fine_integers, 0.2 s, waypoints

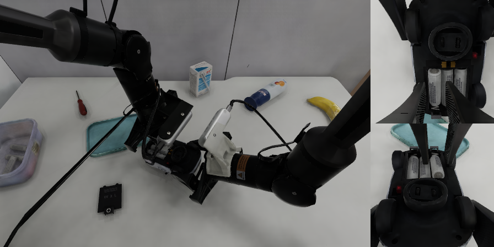R 244 -25 68, 46 74 -49, 87 -48 8, 80. L 288 28 90, -3 -20 -98, -87 49 -7, 20. Camera 3 -15 465, 66 -2 -75, -2 -100 1
24417,-2486,6792,-20175,-12572,-12516,7968,28785,2768,9030,15096,-25986,2414,1954

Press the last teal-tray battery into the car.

24418,-2489,6789,-20182,-12558,-12510,3846,28682,2562,9083,14985,-25968,2469,1850
